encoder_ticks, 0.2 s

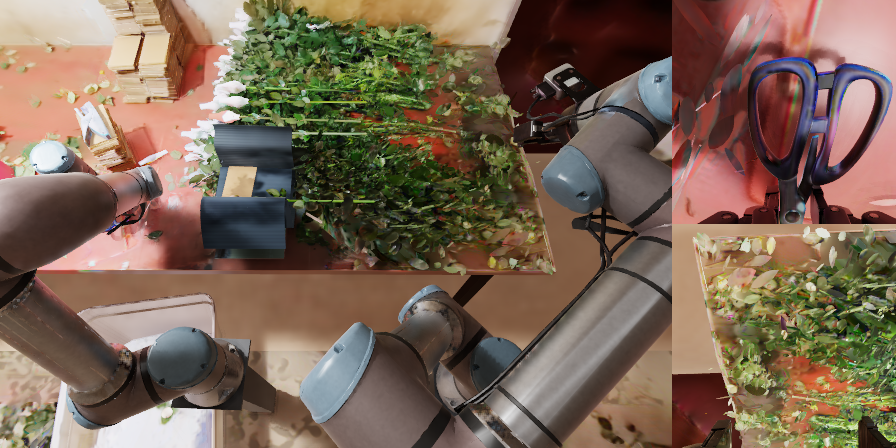R joints 45 -127 110 -95 -70 -40, 378 -365 1214, 50 -1 -87, 1 100 -1, 88. L joints 115 -73 122 -157 -86 -10, 442 676 838, 26 19 -95, -59 81 0, 25. Camera -127 3 1795, 47 2 -88, 4 -100 0
2562,607,3295,964,1248,1592,88,3353,1217,3441,259,1067,1932,25

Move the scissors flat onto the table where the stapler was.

2562,607,3295,964,1248,1592,88,3321,1188,3486,237,1058,1960,0
